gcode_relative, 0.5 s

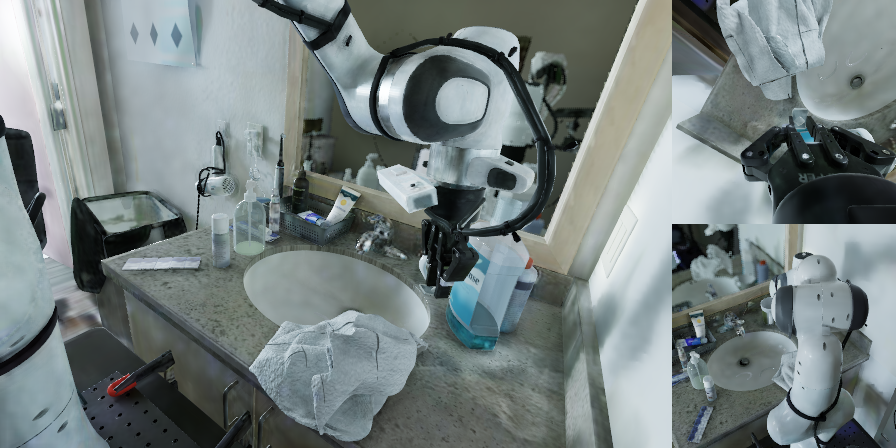R 434 -301 136, 0 -6 -100, 77 63 -4, 28. Camera -35 -369 403, 80 45 -39, 53 -84 11

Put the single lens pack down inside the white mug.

G91 G1 X38.8 Y43.8 Z2.0 A1.1 B1.8 C2.9 S0.0
